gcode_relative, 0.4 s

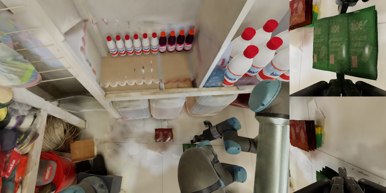R 323 -118 68, -30 59 -75, 11 -76 -64, 0. L 190 -132 67, 9 52 -85, 12 -85 -51, 0. Camera 177 108 1241, 35 11 -93, 12 -99 -7

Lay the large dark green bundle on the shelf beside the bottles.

T1 G91 G1 X5.4 Y5.2 Z14.9 A0.0 B0.1 C-0.4 S0.4
T2 G91 G1 X4.9 Y5.6 Z14.7 A-0.1 B0.1 C-0.4 S0.0
